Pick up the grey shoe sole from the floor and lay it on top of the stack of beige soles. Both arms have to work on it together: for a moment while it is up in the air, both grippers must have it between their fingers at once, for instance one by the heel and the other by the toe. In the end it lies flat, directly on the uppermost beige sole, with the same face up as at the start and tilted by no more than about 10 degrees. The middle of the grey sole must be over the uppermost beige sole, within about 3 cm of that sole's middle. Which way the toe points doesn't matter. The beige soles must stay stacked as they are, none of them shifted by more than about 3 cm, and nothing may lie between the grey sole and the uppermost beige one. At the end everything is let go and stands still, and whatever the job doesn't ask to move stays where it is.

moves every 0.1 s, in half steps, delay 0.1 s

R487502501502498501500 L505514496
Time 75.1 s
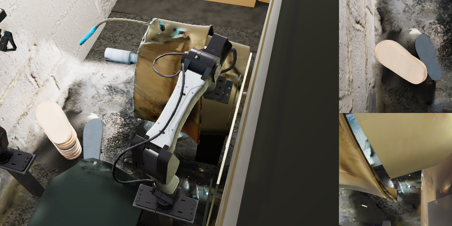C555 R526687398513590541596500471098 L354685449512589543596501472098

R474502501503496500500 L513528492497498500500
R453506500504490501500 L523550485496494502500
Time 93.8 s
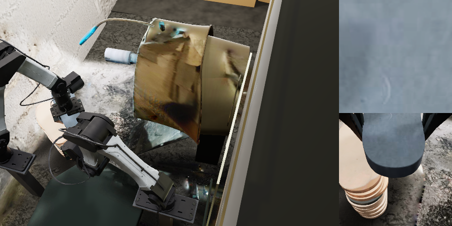C555 R404777410461545580590498544098 L390782437498600504590500543083

R495492506
R495492506
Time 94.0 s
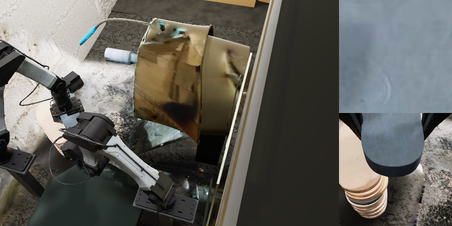C555 R404777410461545580590498544098 L390782437498600503590500543083

R495490506
R495492506
R495492506
R495492506
R495492506
R495492506
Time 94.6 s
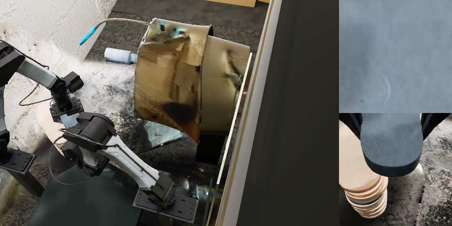C555 R404776410461545580590498544098 L390782437498600504590501543083

R495492506
R498494506
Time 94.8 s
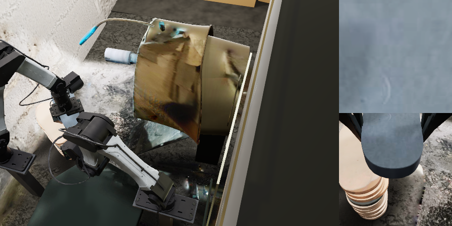C555 R403776410461544581590498545098 L390782437497600504590501543083

R499498504
hold
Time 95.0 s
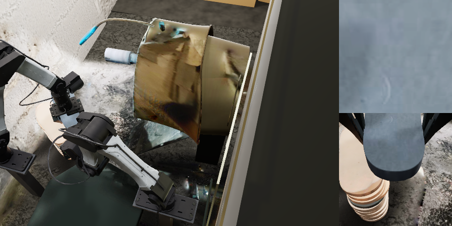C555 R403776410460544581589499545098 L390782437498600504590500543083

hold
R497506515 L500500500
R490512527 L498500499
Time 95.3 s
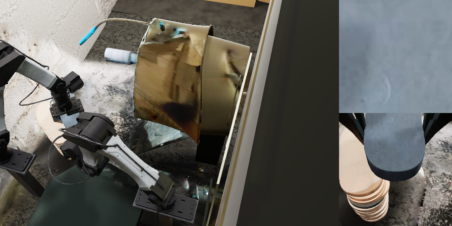C555 R403776411460544581589499545098 L390782437498600504590500543083

R477522548
R472530566
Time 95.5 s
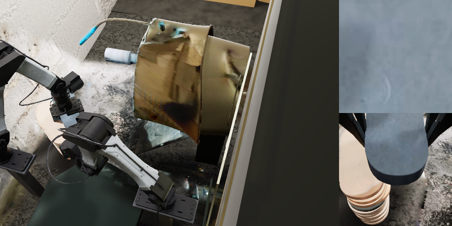C555 R401777414461542582590499544098 L390782437498600504590500543083

R476528557498496499500
R477530552495494496500
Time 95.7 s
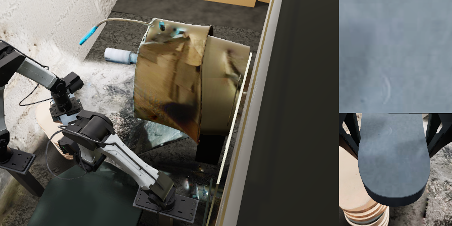C555 R398778420461540583591500543098 L390782437497600504590500543083

R475530548494492495500
R473526544494492495500
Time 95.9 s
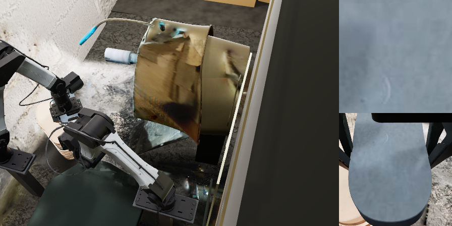C555 R396779425460540583590500543098 L390782437498600504590500543083

R478522536493492492500
R491522516493494492460
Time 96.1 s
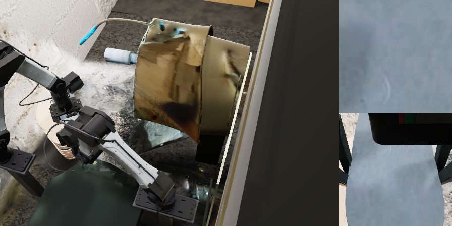C555 R394779429460540582590501544098 L390782437498600504590500543083

R496522502493494492460
R502522494493494492460
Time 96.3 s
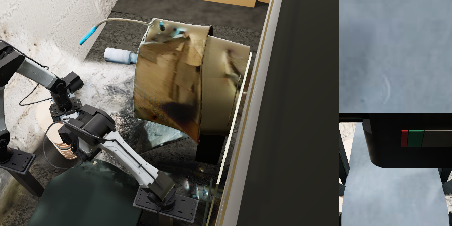C555 R393779430459540582590501544074 L390782437498600504590500543083

R503522492493496492460
R505522494493496492460
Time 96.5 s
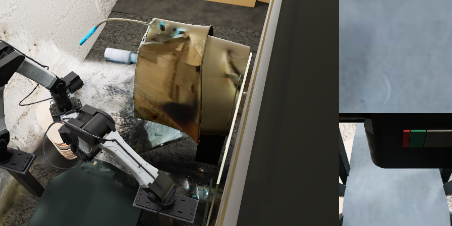C555 R393779430459540582590501544074 L390782437498600504590500543083

R505522494493496492460
R495522494493496492490 L492500501
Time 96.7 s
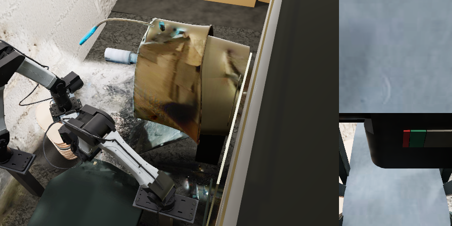C555 R393779430459540582590501544074 L390782437498600504590500543083

R486522495493496492490 L483500503
R470522498493496492490 L466500502
R460524498493496492490 L452500502
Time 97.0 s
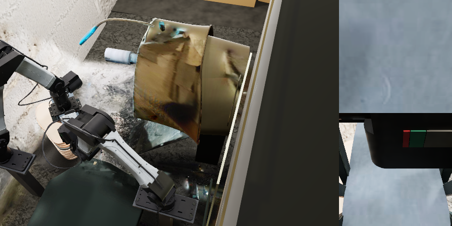C555 R391779431459540582589500545074 L388782438498600505590500544083

R451524496493498492490 L446502500
R451524496491500491490 L446502500
